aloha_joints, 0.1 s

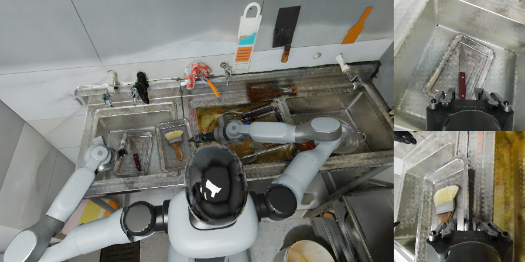R joints -155 -43 98 114 152 -9 21, 442 33 190, 27 69 -67, 7 -71 -70, 30. L joints 153 -14 -111 -127 -141 38 -54, 393 392 211, 47 -3 -88, 26 -95 17, 38. Camera -164 44 1263, 53 -4 -85, -10 -99 -2
[2.663, -0.248, -1.933, -2.210, -2.467, 0.672, -0.938, 0.37, -2.706, -0.743, 1.702, 1.998, 2.662, -0.164, 0.366, 0.30]

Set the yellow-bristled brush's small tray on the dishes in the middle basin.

[2.663, -0.248, -1.933, -2.210, -2.467, 0.672, -0.938, 0.36, -2.707, -0.756, 1.699, 1.987, 2.661, -0.159, 0.360, 0.00]
